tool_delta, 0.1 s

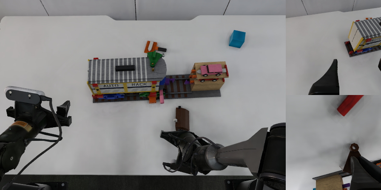R 130 799 181, -2 87 48, -96 -15 22, 7. L -258 611 229, 14 64 75, 99 -1 -17, 77. Camera 845, -1 92 38, 100 1 0

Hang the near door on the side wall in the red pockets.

R498501499500500500493 L500500500500500500501
